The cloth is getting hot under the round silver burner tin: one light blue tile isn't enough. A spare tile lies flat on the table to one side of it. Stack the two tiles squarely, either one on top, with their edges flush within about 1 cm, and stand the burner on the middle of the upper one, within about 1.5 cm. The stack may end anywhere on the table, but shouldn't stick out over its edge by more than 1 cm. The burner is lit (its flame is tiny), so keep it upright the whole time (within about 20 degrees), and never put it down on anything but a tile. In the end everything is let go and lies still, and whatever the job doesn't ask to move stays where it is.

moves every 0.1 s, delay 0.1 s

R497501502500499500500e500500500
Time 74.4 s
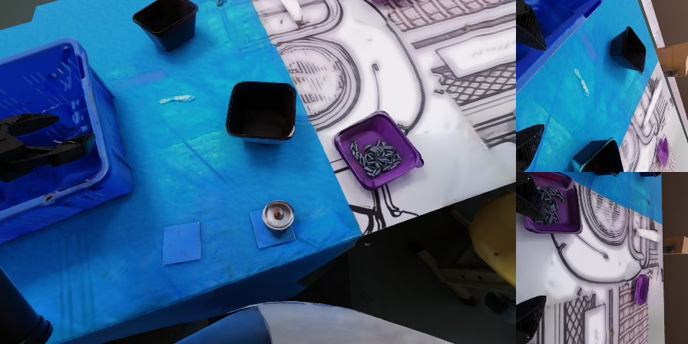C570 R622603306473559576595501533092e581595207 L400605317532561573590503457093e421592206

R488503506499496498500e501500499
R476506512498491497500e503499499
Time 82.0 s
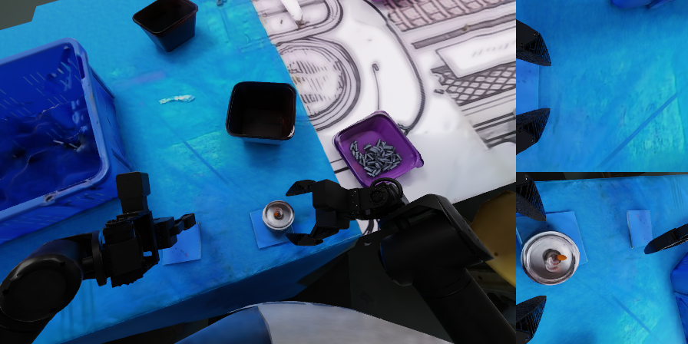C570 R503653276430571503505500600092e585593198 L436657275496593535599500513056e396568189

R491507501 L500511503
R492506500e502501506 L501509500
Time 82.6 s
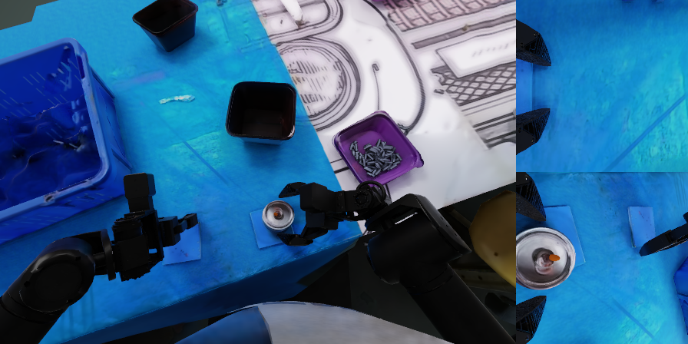C570 R499658277430571503505501600092e584594200 L435663276496594535599500513056e397570190

R496501500 L502503491
R498499501501500500460 L503502485
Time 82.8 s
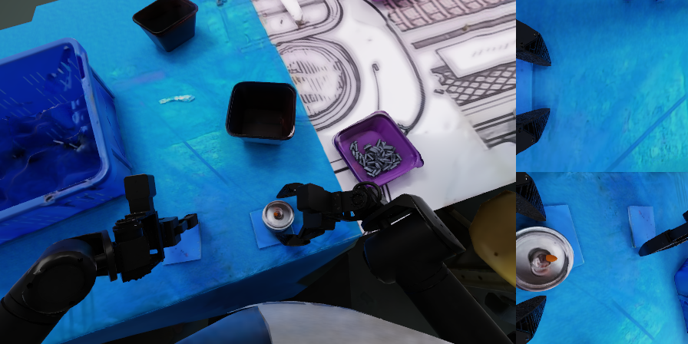C570 R498659277430571503505501600092e583594200 L435663275495593536599500513056e397569189

R498499501501500500460e505499504 L503502482
R497499500500499501460e506499505 L503502483
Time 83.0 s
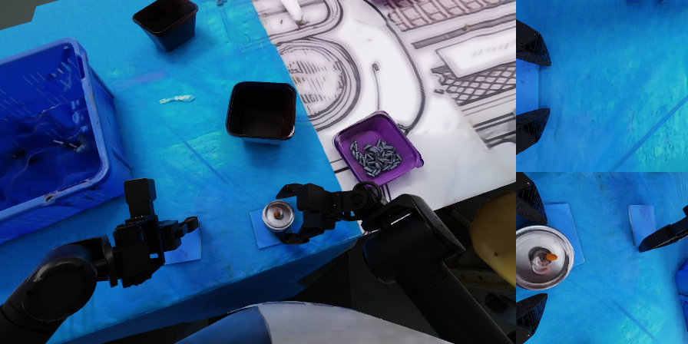C570 R498659277430571504506500600082e583594201 L436663273495593536599500513056e397568188

R499500500500499500460 L502502483
R499500499500500500460 L503502482
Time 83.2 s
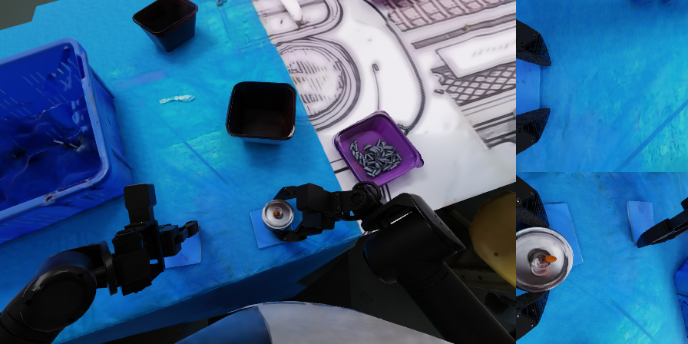C570 R497659277429571504505500600075e584594201 L436663271495593536599500513056e397567185

R499500499500500500460 L502502483
L503502482
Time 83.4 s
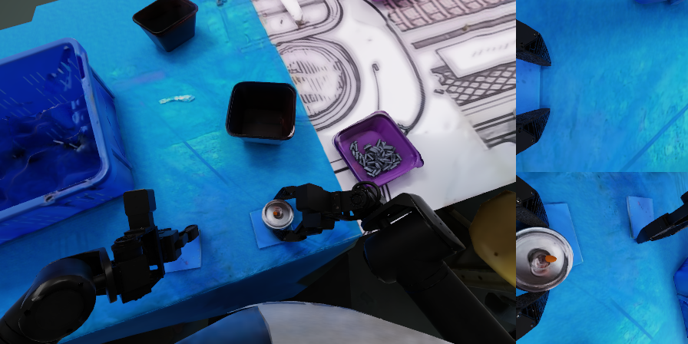C570 R497659277430571504505500600075e584594201 L436663268495593536599500513056e397565183

L503502481
L503502483
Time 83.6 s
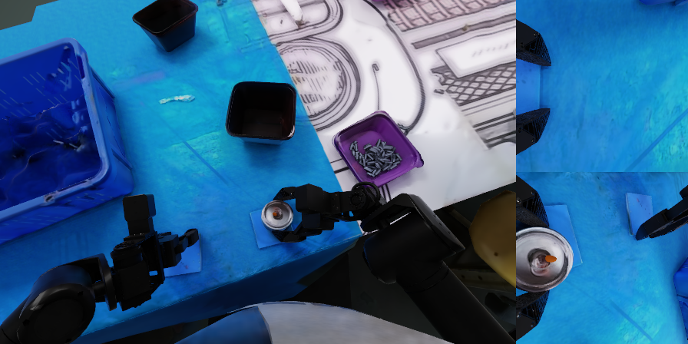C570 R497659276429571503505500600075e584594201 L437663265495593536599500513056e398564182

R501498501 L503502483
R501495501 L503502482
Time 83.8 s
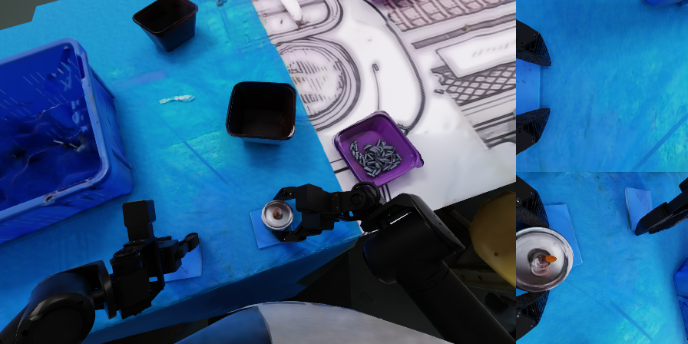C570 R497659277429571503505500600075e584594201 L437663263495593536599500513056e398563180

R500494501 L503502482
R502491500e507498502 L503502483
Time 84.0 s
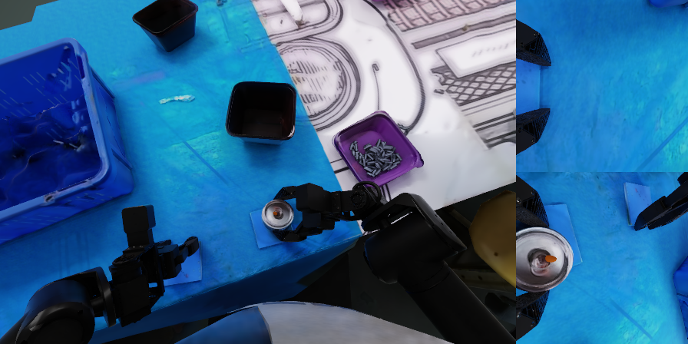C570 R497658277429571504505500600075e585593202 L437663260495593536599500513056e398561178

R505488499e509497501 L503502483
R505485500 L504503483
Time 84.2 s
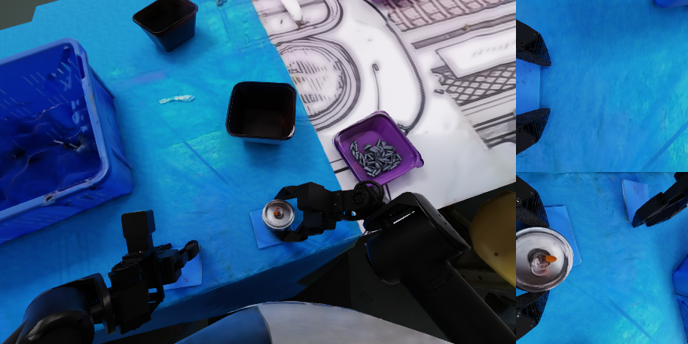C570 R498656277430571503505500600075e586593202 L437663258495593536599500513056e398559176

R503488500 L503503486
R505490499 L503502485
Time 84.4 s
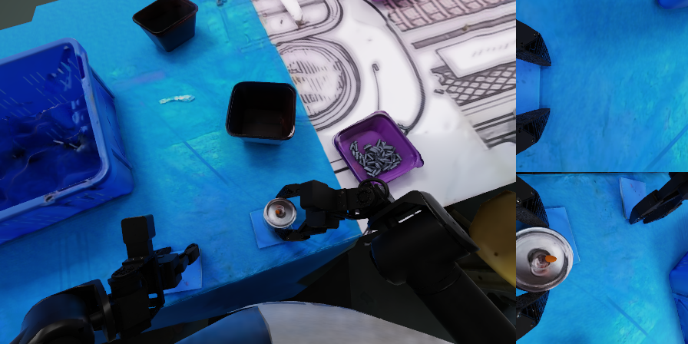C570 R499653277430571504505500600075e587593202 L438663256495593536599500513056e398558175

R508490498 L503502483
R510488498 L503503482
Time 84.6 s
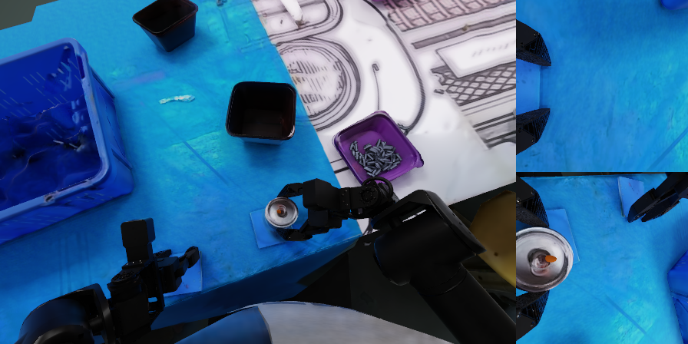C570 R500652277429571504505500600075e588592201 L438663254495593536599500513056e398557174

R507492498 L503503486
R508493499 L503503485
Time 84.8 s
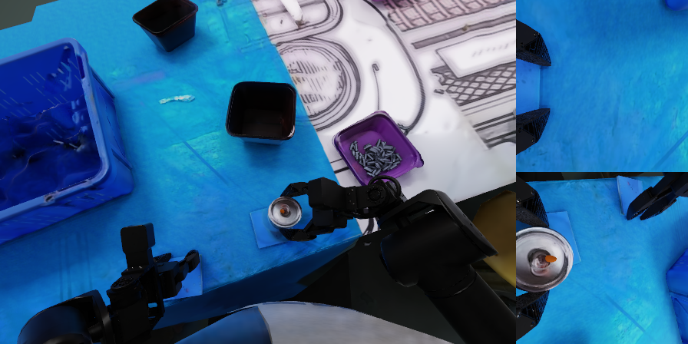C570 R502650277430571504505500600075e589592201 L438663252495593536599500513056e399556173

R511494498 L503503483
R514493499 L503503480
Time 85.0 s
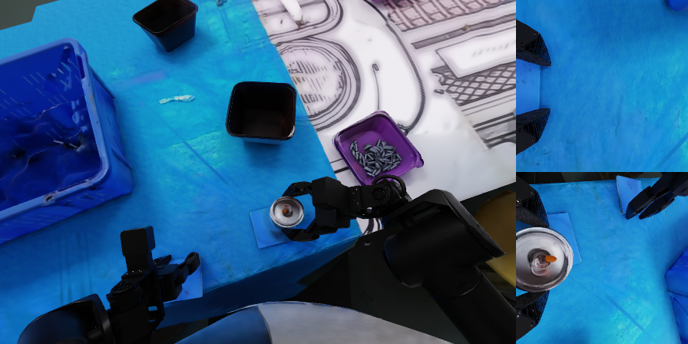C570 R503648277429571504505500600075e591591200 L439663251495593536599500513056e399555172

R510495498 L503503484
R510496498 L503503487497500500500
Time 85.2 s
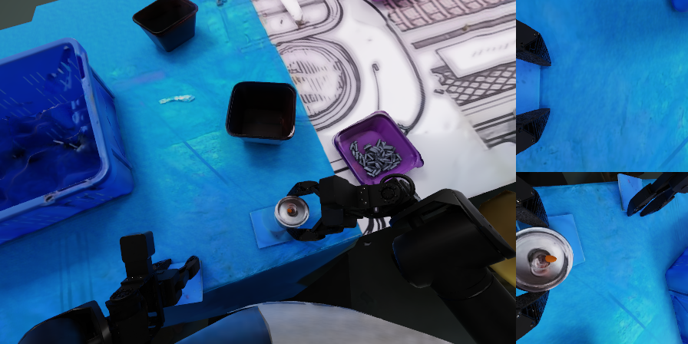C570 R506647277430571504505500600075e592590200 L439663249495593536599500513056e399553171

R512497497 L502503489
R515497498 L502503489
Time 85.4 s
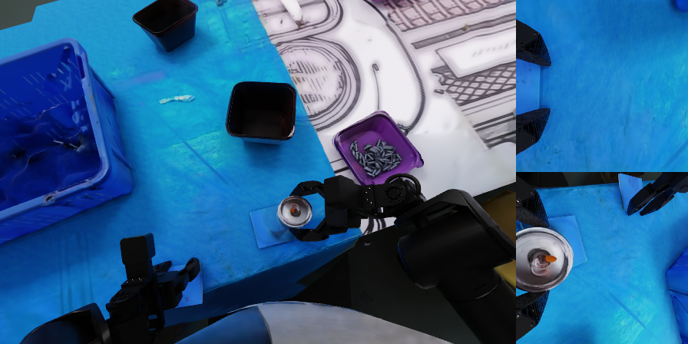C570 R508647277429571504505500600075e593590199 L439663248495593536599500513056e399553170

R511498498 L502503490
R511498498 L502502492
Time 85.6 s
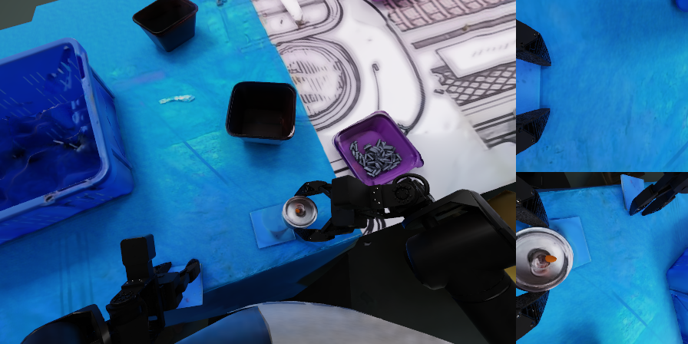C570 R511646276430571504505500600075e595589198 L439663247495593536599500513056e399553170

R512497498 L501501495
R515497498 L501500496
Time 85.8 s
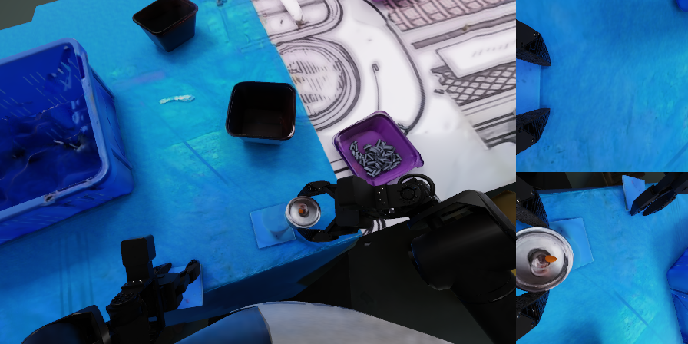C570 R513646276429571504505500600075e596588198 L439663246495594535599500513056e399553170

R511498498 L500499498
R511499498 L499493500500500499500
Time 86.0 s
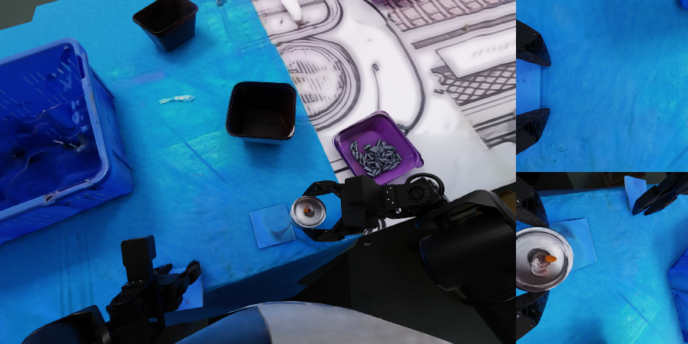C570 R515645276429571504505500600075e598587197 L440663246495594534599500513056e399552170

R511498498 L499488500501499499500
R514498498 L499485501502499499500
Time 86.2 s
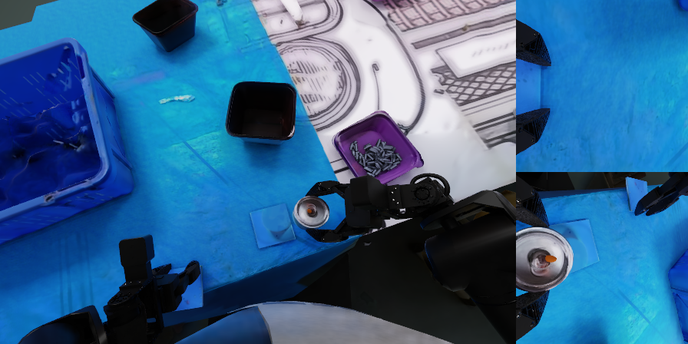C570 R517645276429571504505500600075e599586196 L440661246496594534599499513056e399551170

R512498498 L500487500501499498500
R512498498 L500489499503497496500
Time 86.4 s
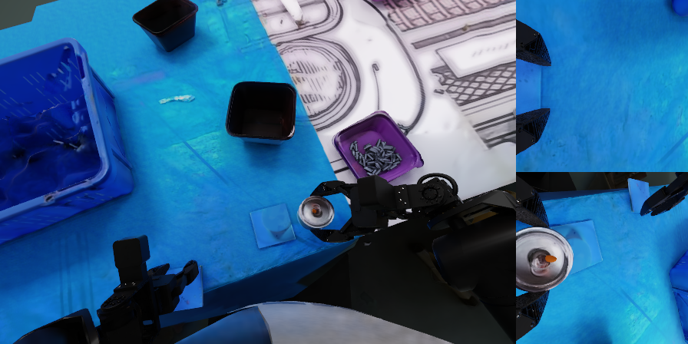C570 R520645276429571504505500600075e600585196 L440658246497593535599498514056e398549169

R513497498 L499490498506495494500
R515498498 L499492493506493493500
